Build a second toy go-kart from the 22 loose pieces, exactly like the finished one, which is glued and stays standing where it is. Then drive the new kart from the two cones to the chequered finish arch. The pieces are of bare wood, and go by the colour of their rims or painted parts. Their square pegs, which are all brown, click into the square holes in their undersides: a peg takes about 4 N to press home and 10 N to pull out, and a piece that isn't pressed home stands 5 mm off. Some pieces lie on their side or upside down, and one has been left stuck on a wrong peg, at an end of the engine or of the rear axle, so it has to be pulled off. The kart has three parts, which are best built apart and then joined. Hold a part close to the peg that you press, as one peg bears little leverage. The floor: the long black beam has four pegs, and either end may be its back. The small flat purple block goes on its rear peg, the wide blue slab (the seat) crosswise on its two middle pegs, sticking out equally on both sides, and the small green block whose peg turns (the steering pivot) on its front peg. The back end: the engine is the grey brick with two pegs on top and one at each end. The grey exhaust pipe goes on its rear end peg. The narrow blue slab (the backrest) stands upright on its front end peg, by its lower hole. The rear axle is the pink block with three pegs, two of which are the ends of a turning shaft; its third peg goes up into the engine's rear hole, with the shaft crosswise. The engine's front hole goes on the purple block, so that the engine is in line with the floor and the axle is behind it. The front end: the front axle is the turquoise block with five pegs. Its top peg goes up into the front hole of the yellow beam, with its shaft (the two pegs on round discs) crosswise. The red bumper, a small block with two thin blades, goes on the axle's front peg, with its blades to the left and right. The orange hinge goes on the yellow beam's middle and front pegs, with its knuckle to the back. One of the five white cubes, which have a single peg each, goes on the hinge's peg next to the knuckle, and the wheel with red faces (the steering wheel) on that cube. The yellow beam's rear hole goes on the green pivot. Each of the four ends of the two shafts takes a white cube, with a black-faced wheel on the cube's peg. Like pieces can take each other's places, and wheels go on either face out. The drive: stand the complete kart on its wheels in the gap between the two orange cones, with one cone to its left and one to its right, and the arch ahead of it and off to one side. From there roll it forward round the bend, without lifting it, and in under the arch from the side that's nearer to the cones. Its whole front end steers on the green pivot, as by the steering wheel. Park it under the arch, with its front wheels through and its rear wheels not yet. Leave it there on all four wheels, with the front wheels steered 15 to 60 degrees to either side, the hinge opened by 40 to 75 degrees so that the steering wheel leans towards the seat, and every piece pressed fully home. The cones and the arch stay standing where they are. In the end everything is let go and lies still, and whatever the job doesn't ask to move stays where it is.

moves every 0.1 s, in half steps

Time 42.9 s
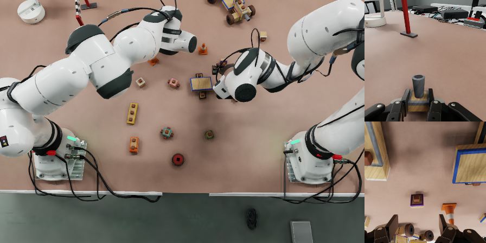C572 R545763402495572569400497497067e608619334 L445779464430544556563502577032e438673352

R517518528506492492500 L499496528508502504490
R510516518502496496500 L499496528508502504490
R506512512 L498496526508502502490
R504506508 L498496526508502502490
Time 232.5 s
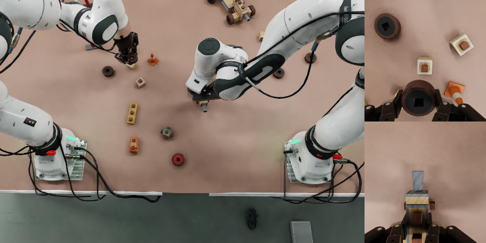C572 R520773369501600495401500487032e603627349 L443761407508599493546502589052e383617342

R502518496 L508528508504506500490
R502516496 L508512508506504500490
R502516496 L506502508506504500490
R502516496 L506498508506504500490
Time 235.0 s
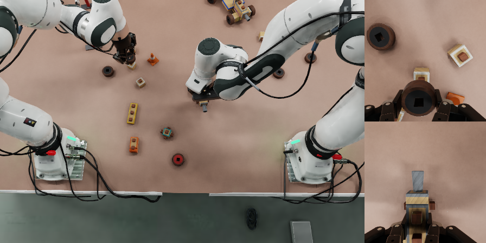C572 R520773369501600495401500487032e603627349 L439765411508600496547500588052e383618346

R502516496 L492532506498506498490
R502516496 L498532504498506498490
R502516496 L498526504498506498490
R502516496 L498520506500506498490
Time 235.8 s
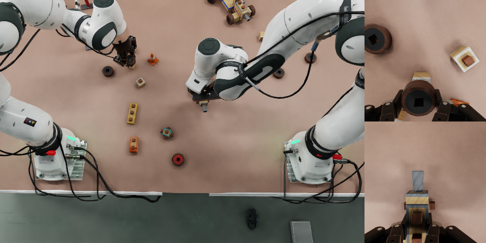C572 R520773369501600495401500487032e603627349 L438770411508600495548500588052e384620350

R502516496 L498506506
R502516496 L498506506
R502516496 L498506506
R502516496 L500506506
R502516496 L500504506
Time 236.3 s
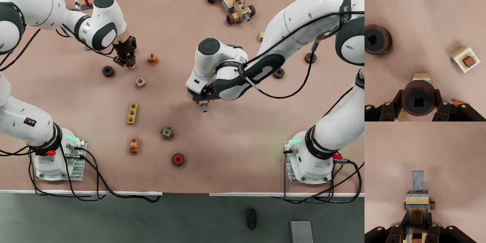C572 R520773369501600495401500487032e603627349 L438771411508600495548500588052e384620350

R502516496 L500504506
R502516496 L500504506
R502516496 L502502504
R502516496 L504502502
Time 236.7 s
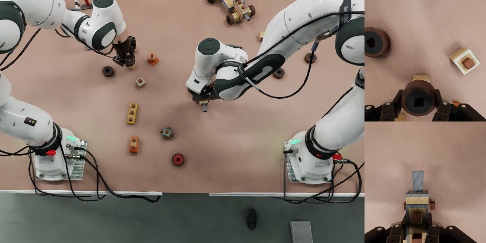C572 R520773369501600495401500487032e603627349 L438772411508600495549500587052e384621351

R502516496 L504502500
R502516496 L504502500
R502516496
R502516496
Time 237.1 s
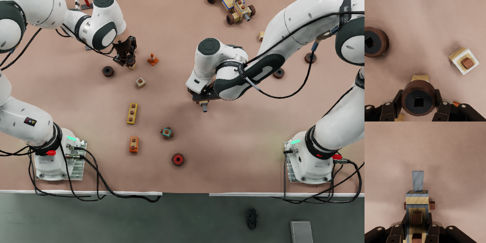C572 R520773369501600495401500487032e603627349 L438772412508600495549500587052e385621351

R502516496
R502516496 L502502498
R502516496
R502516496
R502516496 L498502500
R502516496 L498502500
R502516496
R502516496 L500502500
R502516496 L500502498
R502516496 L500502498
R502516496 L500502498
R502516496 L500504498
R502516496
R502516496 L500504500
R502516496 L500504500
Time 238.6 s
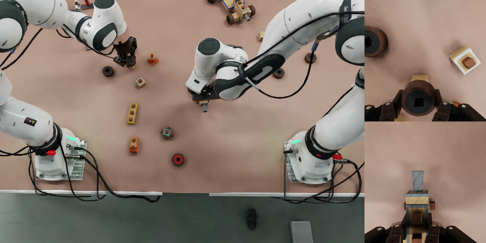C572 R520773369501600495401500487032e603627349 L438773411508600495550500587052e385622352

R502516496 L500504500
R502516496 L500506500
R502516496 L500504500
R502516496
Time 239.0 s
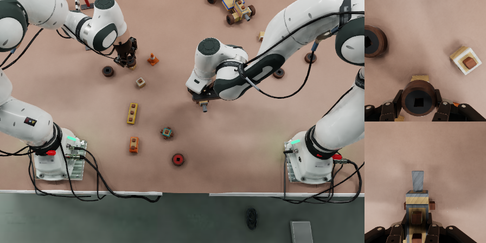C572 R520773369501600495401500487032e603627349 L438774411508600495550500587052e385622353

R502516496
R502516496
R502516496
R502516496
R502516496
R502516496
R502516496 L498504500
R502516496 L498510500
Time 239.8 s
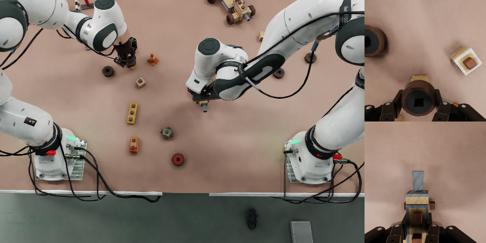C572 R520773369501600495401500487032e603627349 L438774411508600495550500587052e385622353

R502516496 L498514500
R502516496 L498518500
R502516496 L498522500
R502516496 L498524500
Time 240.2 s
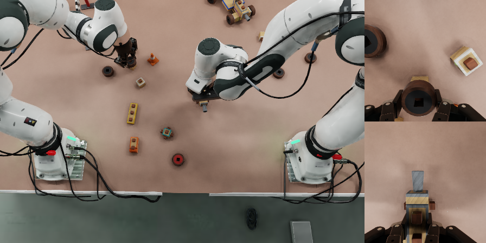C572 R520773369501600495401500487032e603627349 L439775411508600495550500587052e385622353

R502516496 L498522500
R502516496 L498520500
R502516496 L496516500
R502516496 L496516500
R502516496 L496516500
R502516496 L496516500
R502516496 L496516500
R502516496 L496516500
R502510496 L496510500
R502504496 L496504500
R502502496 L496502500
R502500496 L496498500
R502482496 L496482500
R502462496 L496464500
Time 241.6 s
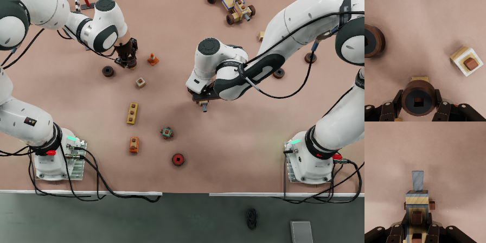C572 R520773369501600495401500487032e603627348 L439775412508600496549500587052e385622353

R496432502498502502490 L500426498498496490490
R494402510 L502390494498492482490
R475390544502502512490 L504380486497488470490
R455388575504504522490 L502384478497486462490
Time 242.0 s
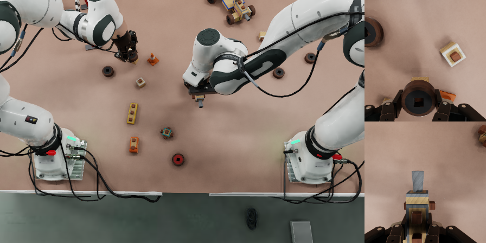C572 R514763372496600494401495489032e605624346 L442764414520598495543496590052e383619348

R436398599505506532490 L501398468497484456490
R418410611503508538490 L501410464497484454490
R408420616501510540490 L505412464495482448490
R400426614499510540490 L513410466495482444490
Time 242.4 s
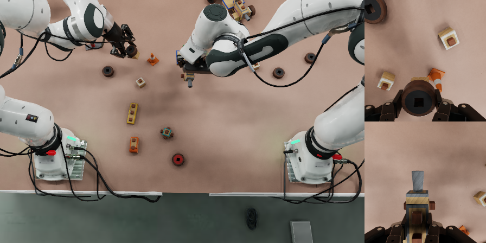C572 R503749390478598500403478495032e608624346 L444753412544590496530489595052e379615337

R400436600497508540490 L519400468491480436490
R404444592495506538490 L523390470491478430490
R415454576495502530490 L525384472489480426490
R427458563494500524490 L528382473489480426490
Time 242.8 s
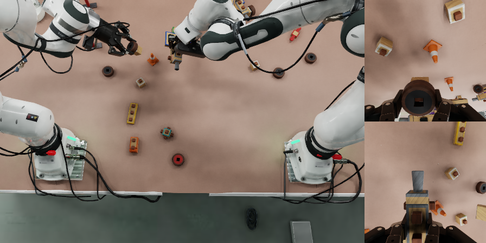C572 R490742405463593502407463499032e608628354 L448741410571570497514491599052e375613331

R441464545494498516490 L528388475489484430490
R455468533494498512490 L528396479491486436490
R470476517496496506490 L534408481493488446490
R482484502496494504490 L540418485497490454490
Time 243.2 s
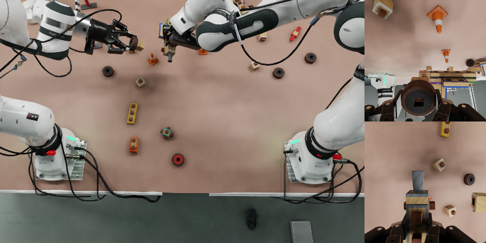C572 R485739411458591502409458501032e607631358 L452730408588547498504498600052e373613329

R490486494496494502490 L550444487501492466490
R494488492496494500490 L556466491504494474490
R494488490496494500490 L552482491506498482490
R494488492496494502490 L548490491506500488490
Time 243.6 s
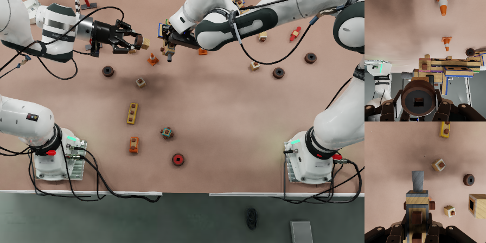C572 R484739411458591501409458500032e607632359 L458727406592539499501499600052e373613329

R494488492 L536492497506500490490
R498492496 L526490504508498490490
R502498498 L520486508508498492490
L518484510508498492490
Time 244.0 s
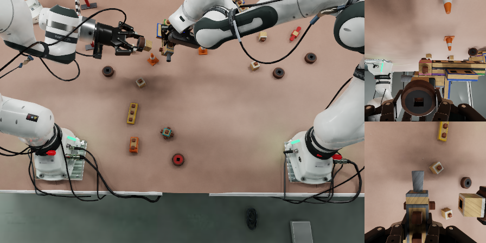C572 R483737410457590499410457499032e607632359 L460727405592538499502500600052e374613330

L516484510508498492490
L516484508508498492490
L514488506506500494490
L510492502504500496490
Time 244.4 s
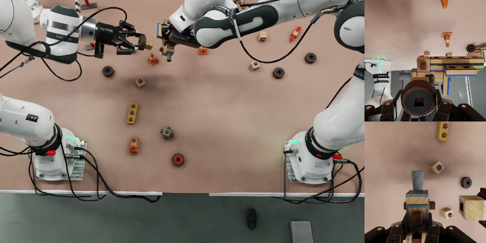C572 R483738410457590499410457499032e607632359 L461726406593536500501497600052e374613330

L506494502
L502496502
hold
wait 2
L498514502500502498490
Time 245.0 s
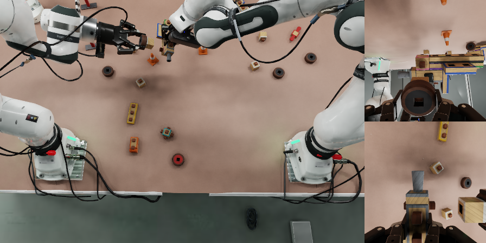C572 R483738410457590499410457499032e607632359 L462726406593535500501496600052e374613331

L498528504502502496490
L496542508502504496490
L496550510
L506542512
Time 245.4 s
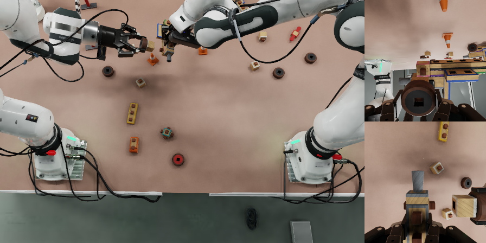C572 R483738410457590499410457499032e607632359 L462731406594534499503495600052e375614336

L516530512
L522518508
L524510504
L522506498
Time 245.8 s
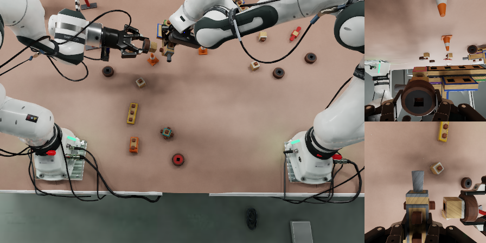C572 R483738410457590499410457499032e607632359 L464734408594533499502495600052e377616342

L516504496
L510504498
L508504498
L506504498
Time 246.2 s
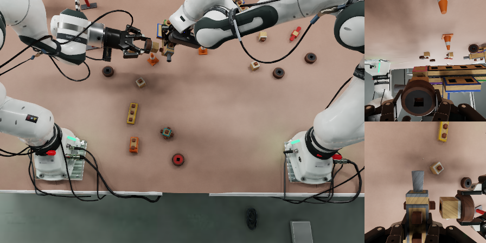C572 R483738410457590499410457499032e607632359 L466734408595532499503496600052e377616343

L506504498
L504506498
L504506498
L504506498
L506506498
L504506498
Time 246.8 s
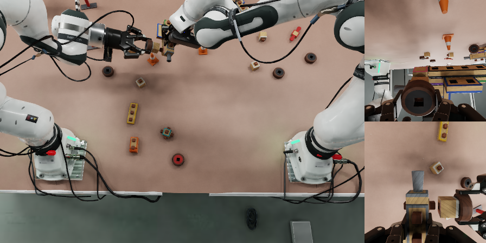C572 R483738410457590499410457499032e607632359 L467735407594533499503496600052e378616343

L504504500
hold
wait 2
L502504500
L502504500
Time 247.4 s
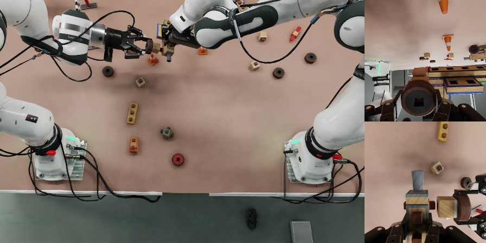C572 R483738410457590499410457499032e607632359 L467735407594533499503495600052e378616343

hold
hold
L502500500
hold
L502500500
hold
L502502500
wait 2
L502502500
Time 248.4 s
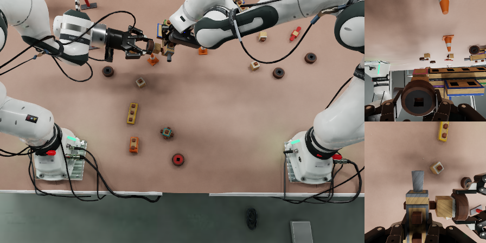C572 R484738410457590499410457499032e607632359 L468736407594534499503495600052e378617343

L502500500
L502500500
L502500500
L502502500
L502502500
L504502500
L504502500
L506502500
L506502500
L504502502
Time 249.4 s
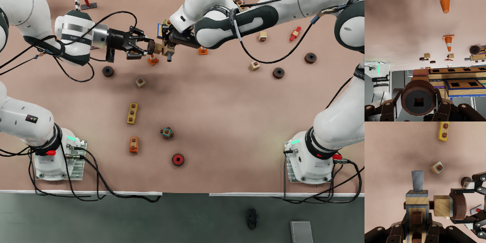C572 R484738410457590499410457499032e607632359 L469736407594534499503495600052e378617344

hold
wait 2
R492494498 L504502500500502498490
R488490498502502502490 L508502498
R482486498 L512504496
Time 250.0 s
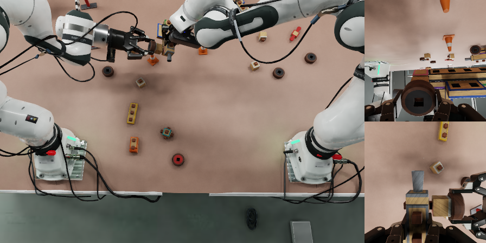C572 R484738410457590499410457499032e607631359 L470736407594534499503495600052e379617344

R478484498502502504490 L512504494
R476482498 L512504494
R472480499 L516506492
R468476499502502506490 L518506492498504500490
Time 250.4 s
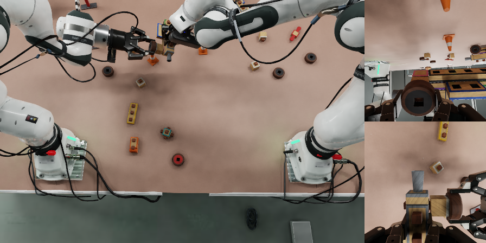C572 R483737410457590500410457499032e607631359 L470736407594533499503495600052e379617345

R466476499502502506490 L518506492
R464474499502500508490 L518506492
R464476499502500508490 L518506490
R464476497500500508490 L518506490
R464476497500500508490 L518506490
R464476497500500508490 L518506490
R464476497500500508490 L518506490
R464476497500500508490 L518506490
R464476497500500508490 L518506490
R464476497500500508490 L518506490
R474482498500500506490 L512506494
R482490498500500504490 L508504496
R482490498 L508504496
R490496498500500502490 L504504498500502500490
R496500498 L500502500
R500504498500500500490 L498502500
R500504500 L496502500
R506508500500500498490 L494500502500500500490
R510510500 L492500504
R512512500 L490500504
R514514502500500496490 L488498506
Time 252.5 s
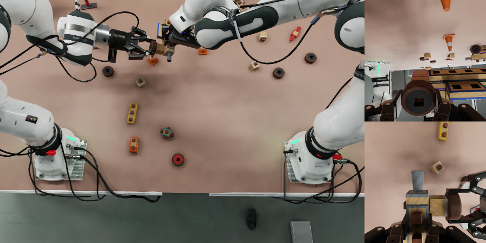C572 R484737410457590500410457499032e607631358 L471737407594533499503495600052e379617345

R516516502 L488498506
R516514502 L488498506
R516514502 L488498506
R516514502 L486498506
R516514502 L486498506
R516514502 L488498506
R516514500 L488498506
R516514500 L488498504
R516516500 L488498504
R516516500 L488498504
R516514500 L488498504
R508508498 L492500502
R498500498500500498490 L498500500
L498500500500500500514
L498500500500500500514
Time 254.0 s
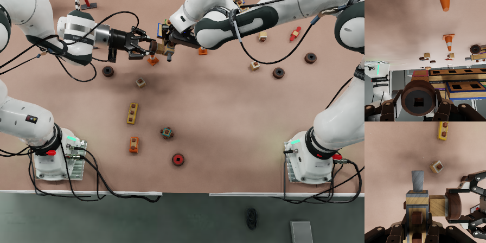C572 R484738410457590500410457499032e607631358 L471737407594533499503495600055e379617345

L498500500500500500514
L498500498500500500508
R496496502 L502500494
R494496502 L506500490
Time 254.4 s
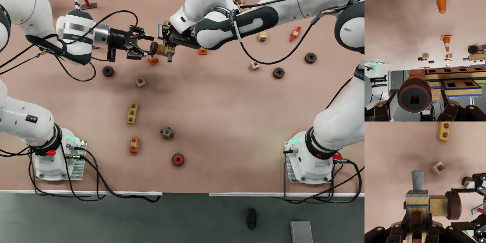C572 R484738410457590500410457500032e607631358 L470737409594533500502495600066e379617345

R494496502 L506500490
R494496502 L506500490
R494496502 L506500490
R494496502 L504500490
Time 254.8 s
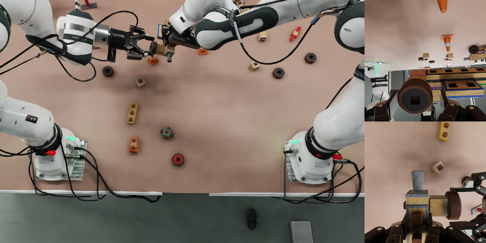C572 R484738410457590500410457499032e607631358 L470737408594533499502495600066e379617345

R496498502 L502500492
L500500496
hold
L482494498
L466490499
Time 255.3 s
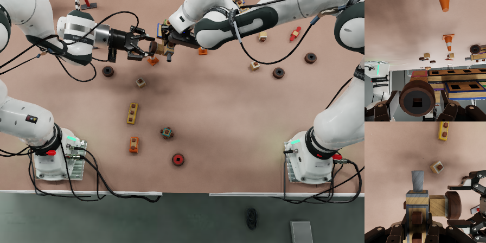C572 R484737410457591500409457499032e607631358 L470737407594533499503495600066e379617345

L432482499500500506500
L400470500498500512500
L380480498499498532522
L374492494497494552522
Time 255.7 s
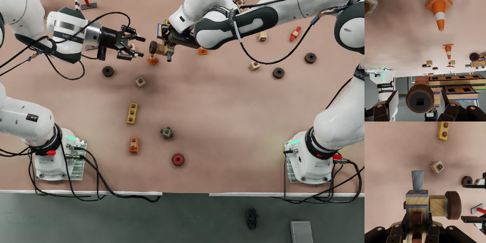C572 R484737410458591500409458499032e607631358 L458739408590543496506495600074e376616341

L380510490499492568521
L388520486501492576508
L392528484501492580500
L394534486501492580500
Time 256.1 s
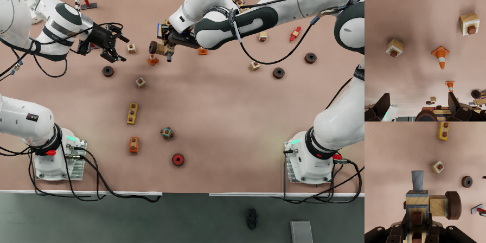C572 R484737410458591500409458499032e607631358 L440745406566575495508499600088e374613329

L394538488503490580500
L394542492505490578500
L396540496505490576500
L398538498507490572500
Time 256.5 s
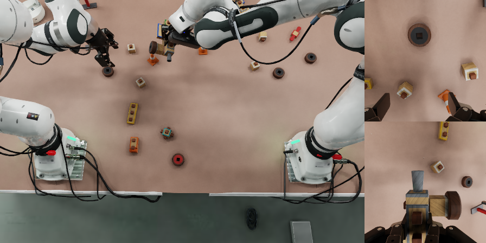C572 R484737410458591500409458499032e607631358 L425753404529596495508502600088e375612325

L408538504507490560500
L418542505509490550500
L444550507507490534500
L468560509506492520500
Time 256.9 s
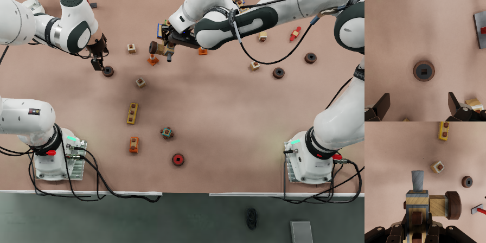C572 R484738410458591500409458499032e607631358 L413759403502600498506502600088e377613326

L490556510504492508500
L502550512502494500500
L504532512502494498500
L504516514502494498500
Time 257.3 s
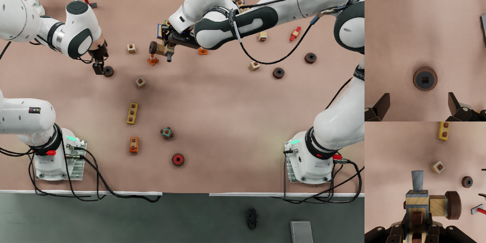C572 R484738410458591500409458499032e607631358 L412766402499600498506502600088e377614333

L504504516504494498500
L506498518506494498500
L506498520506494498500
L504498518504494498500
